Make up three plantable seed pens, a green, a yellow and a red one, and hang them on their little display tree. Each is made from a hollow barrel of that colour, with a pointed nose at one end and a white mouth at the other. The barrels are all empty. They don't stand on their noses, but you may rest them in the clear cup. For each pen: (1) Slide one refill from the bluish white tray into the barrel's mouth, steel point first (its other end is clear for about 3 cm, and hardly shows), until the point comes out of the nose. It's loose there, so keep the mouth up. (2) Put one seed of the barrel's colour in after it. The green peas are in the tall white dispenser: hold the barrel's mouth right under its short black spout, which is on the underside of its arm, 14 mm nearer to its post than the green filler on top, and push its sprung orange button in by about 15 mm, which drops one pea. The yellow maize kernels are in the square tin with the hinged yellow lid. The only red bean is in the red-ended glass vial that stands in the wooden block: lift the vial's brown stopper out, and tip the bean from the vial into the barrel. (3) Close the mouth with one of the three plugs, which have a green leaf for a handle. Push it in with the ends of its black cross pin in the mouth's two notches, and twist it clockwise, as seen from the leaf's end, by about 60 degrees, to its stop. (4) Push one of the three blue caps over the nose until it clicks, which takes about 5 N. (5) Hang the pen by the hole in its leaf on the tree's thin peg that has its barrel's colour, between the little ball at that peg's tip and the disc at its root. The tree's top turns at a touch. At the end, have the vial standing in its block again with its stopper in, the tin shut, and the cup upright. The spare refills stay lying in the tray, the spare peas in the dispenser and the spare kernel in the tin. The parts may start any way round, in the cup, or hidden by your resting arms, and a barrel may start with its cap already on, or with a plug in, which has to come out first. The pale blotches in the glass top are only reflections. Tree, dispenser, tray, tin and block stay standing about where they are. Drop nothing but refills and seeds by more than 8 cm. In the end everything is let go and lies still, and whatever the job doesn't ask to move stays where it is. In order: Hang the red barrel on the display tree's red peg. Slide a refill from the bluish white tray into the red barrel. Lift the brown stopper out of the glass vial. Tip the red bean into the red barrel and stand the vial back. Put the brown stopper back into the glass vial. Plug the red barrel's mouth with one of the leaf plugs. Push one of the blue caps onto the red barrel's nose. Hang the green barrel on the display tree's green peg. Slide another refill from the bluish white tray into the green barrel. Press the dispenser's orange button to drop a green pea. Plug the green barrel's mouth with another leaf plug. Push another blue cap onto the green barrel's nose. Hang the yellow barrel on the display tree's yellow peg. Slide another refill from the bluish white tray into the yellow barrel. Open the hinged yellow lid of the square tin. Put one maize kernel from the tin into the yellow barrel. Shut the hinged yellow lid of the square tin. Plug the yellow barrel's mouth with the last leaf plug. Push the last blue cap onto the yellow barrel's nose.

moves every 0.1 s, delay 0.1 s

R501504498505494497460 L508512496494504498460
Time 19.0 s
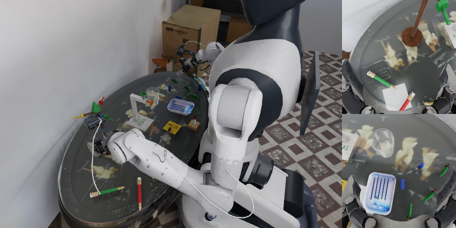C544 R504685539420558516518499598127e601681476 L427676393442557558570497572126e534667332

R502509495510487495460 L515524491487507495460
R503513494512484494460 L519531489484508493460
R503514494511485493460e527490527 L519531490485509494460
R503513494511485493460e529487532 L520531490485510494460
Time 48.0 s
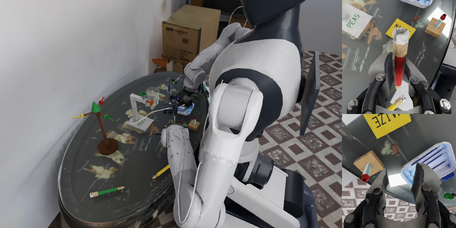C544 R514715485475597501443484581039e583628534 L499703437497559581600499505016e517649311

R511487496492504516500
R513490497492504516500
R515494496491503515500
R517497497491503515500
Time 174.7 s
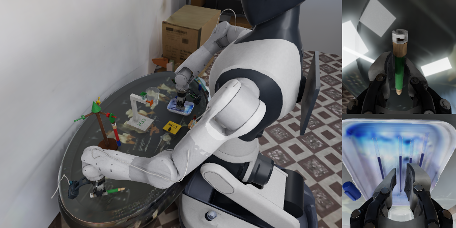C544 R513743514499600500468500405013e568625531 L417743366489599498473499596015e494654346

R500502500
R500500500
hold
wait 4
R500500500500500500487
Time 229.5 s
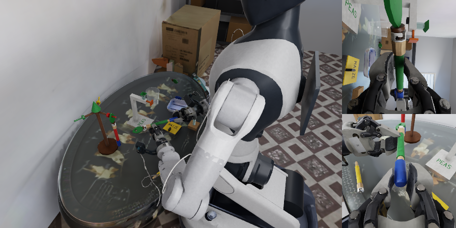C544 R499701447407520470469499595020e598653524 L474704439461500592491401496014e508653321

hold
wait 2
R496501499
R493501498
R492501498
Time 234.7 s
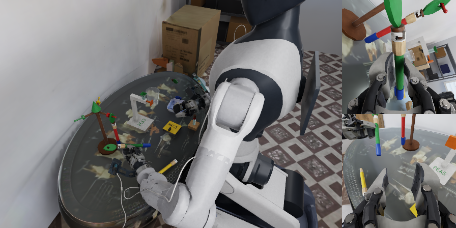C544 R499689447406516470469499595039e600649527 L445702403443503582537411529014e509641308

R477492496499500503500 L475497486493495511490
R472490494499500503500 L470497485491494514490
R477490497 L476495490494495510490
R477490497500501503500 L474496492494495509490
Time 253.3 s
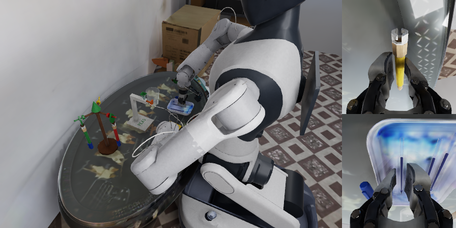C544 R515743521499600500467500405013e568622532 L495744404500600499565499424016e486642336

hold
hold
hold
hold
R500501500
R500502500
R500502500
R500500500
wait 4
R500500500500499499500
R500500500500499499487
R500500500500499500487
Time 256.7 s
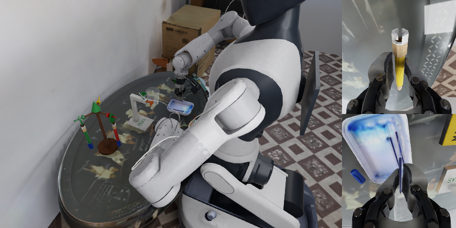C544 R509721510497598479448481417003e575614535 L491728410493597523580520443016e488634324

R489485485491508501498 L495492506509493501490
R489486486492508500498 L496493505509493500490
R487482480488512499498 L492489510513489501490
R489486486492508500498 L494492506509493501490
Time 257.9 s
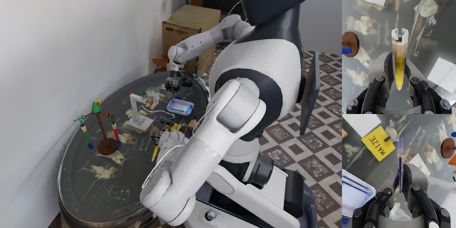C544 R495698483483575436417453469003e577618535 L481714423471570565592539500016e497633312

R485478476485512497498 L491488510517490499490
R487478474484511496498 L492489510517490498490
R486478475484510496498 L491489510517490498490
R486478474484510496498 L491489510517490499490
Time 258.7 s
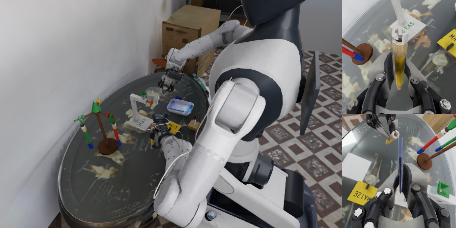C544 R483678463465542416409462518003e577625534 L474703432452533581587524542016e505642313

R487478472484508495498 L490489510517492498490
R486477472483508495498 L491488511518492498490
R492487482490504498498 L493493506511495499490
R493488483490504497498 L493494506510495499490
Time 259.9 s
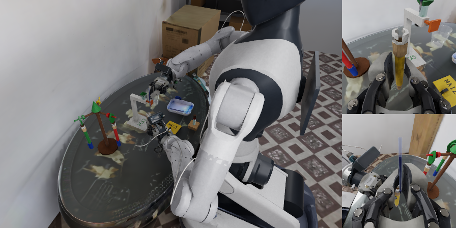C544 R472660442449507414414492550003e571632530 L469695439439504579580500561016e514655320

R497502492496501499498
R497503493496501499498
R497504494496502499498
R496504495497502499498
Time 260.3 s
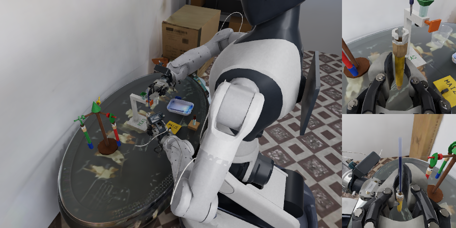C544 R471660440448503415415496552003e570633529 L468695439439504579579500561016e514655320

R497504495497501499498
R498502497
R499501498
hold
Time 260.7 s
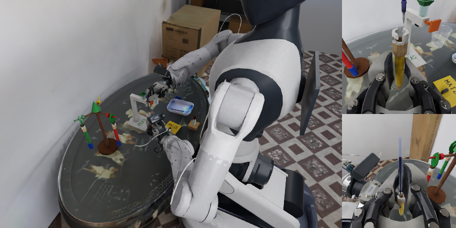C544 R470661438447501416416499553003e569635528 L468695439439504579579500561016e514655320

hold
hold
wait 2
R499502500
R498504500
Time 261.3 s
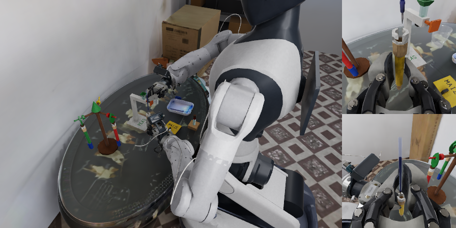C544 R470661438446501416416499554003e569635528 L468695439439504579579500561016e514655320

R498506500
R499507500
R500505500
R501503499
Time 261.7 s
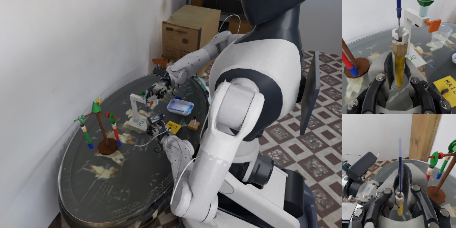C544 R469663438446500416416499554003e568636527 L468695439439504579579500561016e514655320

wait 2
R502500499
R503500498
R503500498
hold
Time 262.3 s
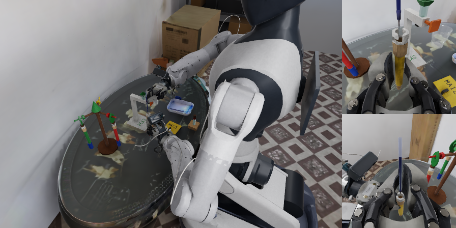C544 R469663438446500416416499554003e568636527 L468695439439504579579500561016e514655320

R501507500
R500514500
R500517500
R500515500
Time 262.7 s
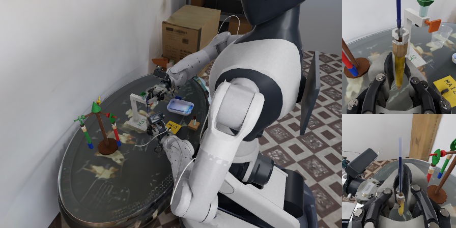C544 R469666438446500416416499554003e568637527 L468695439439504579579500561016e514655320

R500512500
R500507500
R501506499
R501507499
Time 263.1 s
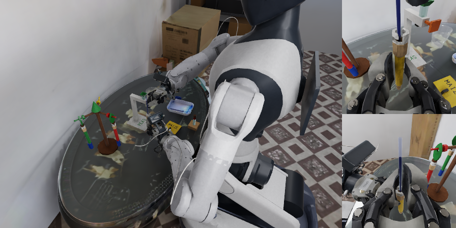C544 R469670438446500416416499554003e567639526 L468695439439504579579500561016e514655320

R501509499
R500509500
R500507500
R500504500500500499523
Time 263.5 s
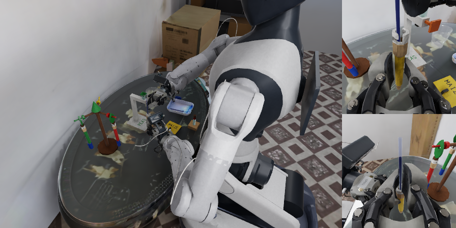C544 R469672437446500416416499554003e567640525 L468695439439504579579500561016e514655320

R501502500500500500523
R501501500500499500517
hold
hold
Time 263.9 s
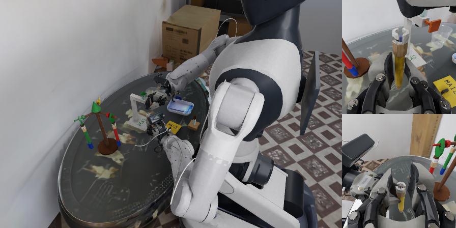C544 R469673437447500415415499553024e567640525 L468695439439504579579500561016e514655320

hold
hold
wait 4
R508496509501500499506 L494496487
R517493519502500499506 L487491475
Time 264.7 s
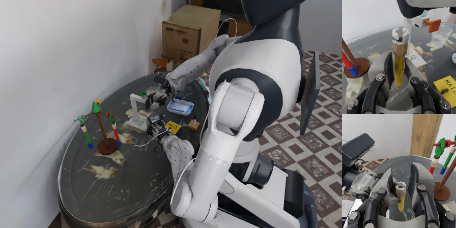C544 R470673438447501415415499553025e567639525 L468694438440504580580500561016e514654319

R520491524503501499500 L484489469
R520493511507500496500 L485488470
R520494499510500494500 L485488469
R519493494510500494500 L485489470
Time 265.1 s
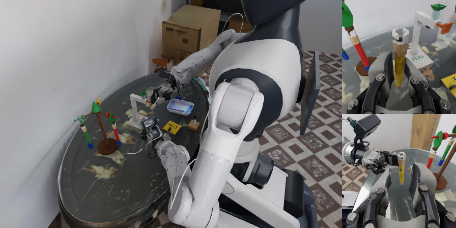C544 R477671444446510416416499554029e575634531 L462690427439504580580500561016e513646311

R519495495510499494500 L485489470
R519496495511499494500e515491506 L484489469
R518495496510500494500e513493505 L485489470e502477484
R519495495511500493500 L492494483e503488491
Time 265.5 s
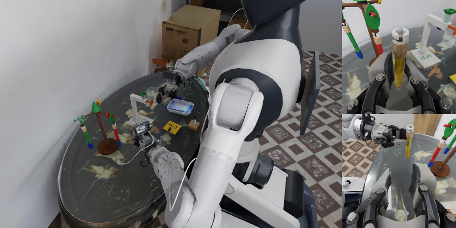C544 R484671443449528419415499553029e580629534 L456686415440504580580500560016e512637304

R521498496515500491500 L498498494
R520499496516499491500
R519501496516499491500
R517505498516499491500
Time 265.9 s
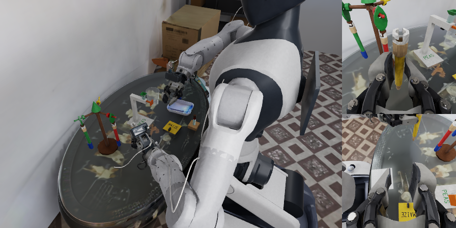C544 R492671442454551428415499553029e581624535 L455685412439504579580500561016e512635302

R517506497516499491500
R514509499516499490500
R512511499516499490500e478496494
R509514502516499491500e475499492
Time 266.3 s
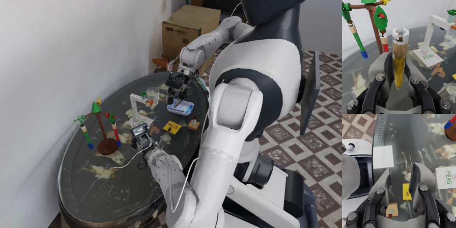C544 R498676442463573443415499553029e575619534 L455685412439504579580500561016e512635302

R508514501515499491500
R505517503516500490500
R503520505517500490500
R502523507517500490500
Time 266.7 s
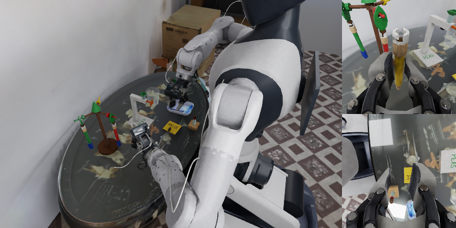C544 R501682444475589462415499552029e564618530 L455685412439504579580500561016e512635302

R500525508516500490500
R498528509516500489500
R497530510516500489500
R494532511516500490500
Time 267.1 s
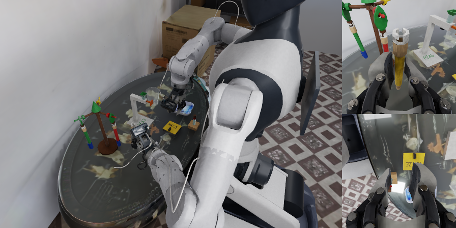C544 R501693447489598484414499551029e550617521 L455685412439504579580500561016e512635302

R494534512517500489500
R493535513516500490500
R492535512515500490500e471499463
R494526509510501493500e478492470
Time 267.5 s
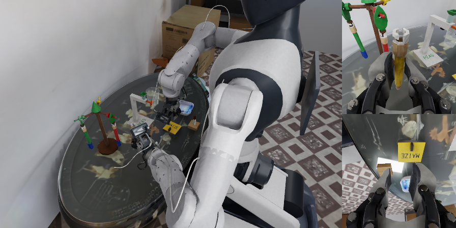C544 R498706452503600506414500551029e539618509 L455685412439504579580500561016e512635302

R491524512511500495500
R489526514512500494500
R492528511511501493500
R496517506506501496500e489499476
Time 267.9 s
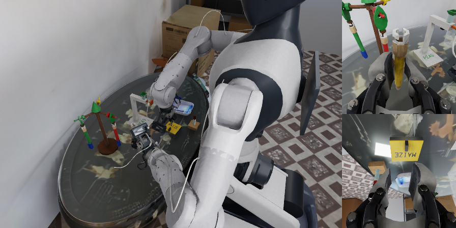C544 R495716456512597522414499550029e531619497 L455685412439504579580500561016e512635302

R499514504503501497500e491494481
R496512509505499498500
R497514509505500498500
R500513505503500498500
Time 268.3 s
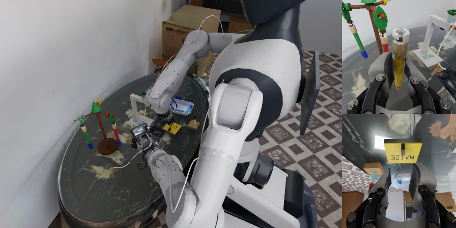C544 R493722458516595528414499551029e528619488 L455685412439504579580500561016e512635302

R501511503e496500488
R501509503502500498500e496497487
R498506505503500499500
R498506505503501499500
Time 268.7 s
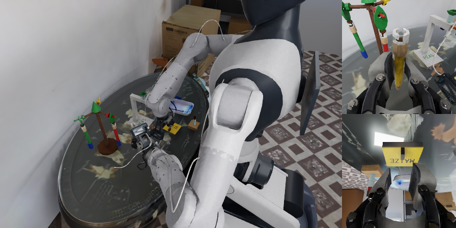C544 R493726459518594530414500551029e527621484 L455685412439504579580500561016e512635302

R501508503
R502507501
R501504501
R501502500e498498495
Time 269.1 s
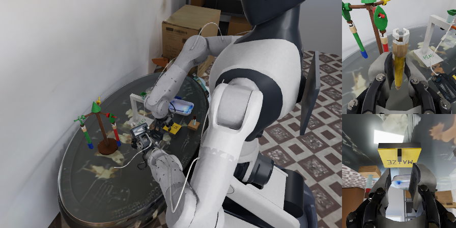C544 R493728460519593532414500551029e527622482 L455685412439504579580500561016e512635302

Re498497495
hold
hold
hold
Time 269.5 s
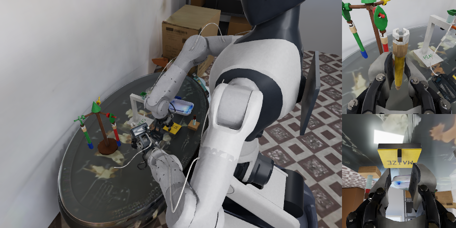C544 R493728460519593532414500551029e526622481 L455685412439504579580500561016e512635302

hold
R503508502
R504514504
R506516505
R504511504
R503509504
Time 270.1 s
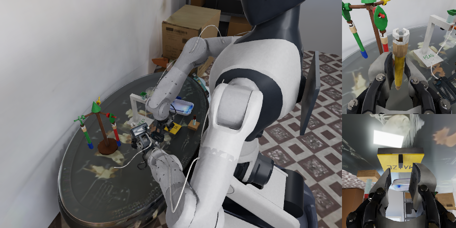C544 R494732461519593532414500551029e527624481 L455685412439504579580500561016e512635302

R502508504
R503509504
R503508504
R503508504
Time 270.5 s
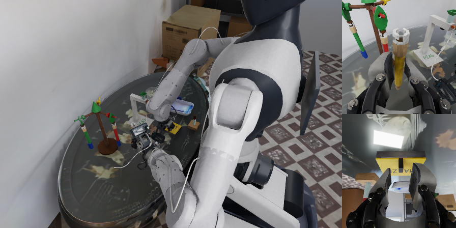C544 R494735462519593532414500551029e527626481 L455685412439504579580500561016e512635302

R502508504
R502506503
R502503502501500499471
R501501501501500499471
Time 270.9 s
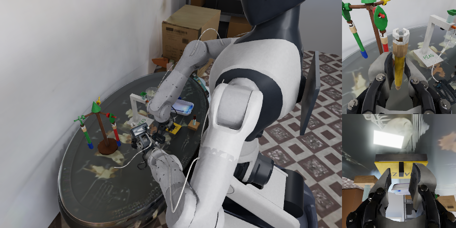C544 R495737463519593532414500551018e527627481 L455685412439504579580500561016e512635302

R501501501500500500483
R501501500500501500493
R501501500500501500493
R501501500500500500493
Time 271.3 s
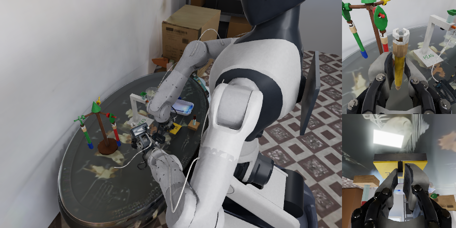C544 R495737463519593533414500551008e528626482 L455685412439504579580500561016e512635302

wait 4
R501496501493500504493
R502492502486500508493
R503487504484501509493
R504486505484501510493
R504487506484500510493
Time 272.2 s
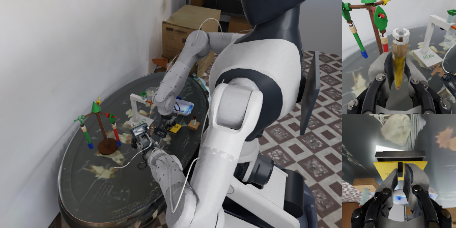C544 R496735464508599515414500551008e531620495 L455685412439504579580500561016e512635302

R504487506484500510493
R505488507485500509493e531494543
R505489507485500509493e535498541
R505490506483501510493
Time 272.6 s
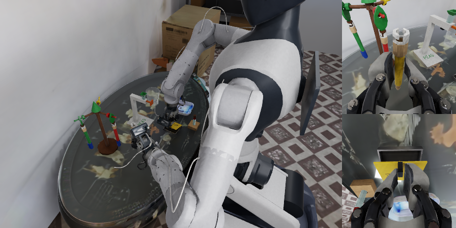C544 R497731467494600492414499551008e541615513 L455685412439504579580500561016e512635302

R506490507483501510493
R507491509484501509493
R507492510485500509493
R507494511485500509493
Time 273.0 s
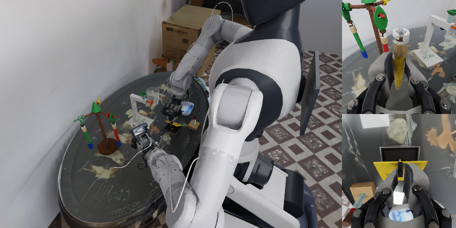C544 R498727469480593469414499551008e556615526 L455685412439504579579500561016e512635302

R507495511484501509493
R508497512484501509493e538514516
R508498513485501509493e536516512
R507498513484502509493
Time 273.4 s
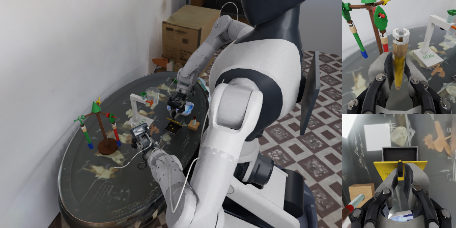C544 R501724472469580448414499550008e569619532 L455685412439504579579500561016e512635302

R506499513484502509493
R507501515485502509493
R507502515485501509493
R507504515485501509493
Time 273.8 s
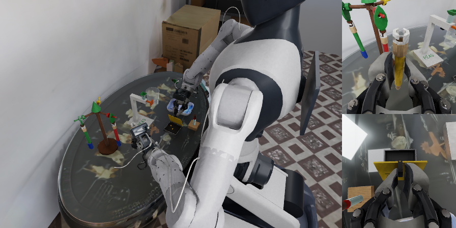C544 R504722476458560431414499551008e578624534 L455685412439504579579500561016e512635302

R507505515485501509493
R505505510492501505493
R503506508493501504493
R503505507491500505493
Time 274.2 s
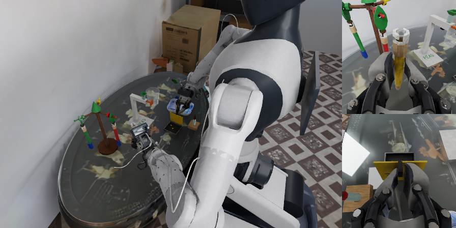C544 R506722480452541422414499552008e579631533 L455685412439504579579500561016e512635302

R505507509491501505493
R503505506496501503493e502513496
R503505505496500502493
R503505506494500504493
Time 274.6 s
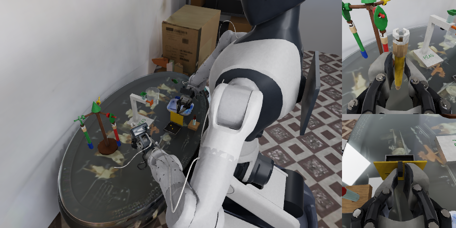C544 R507723482450529418415499552008e578637530 L455685412439504579579500561016e512635302

R504506507492501505493
R503506506493501504493
R502506504497500501523
R501505502501500500523
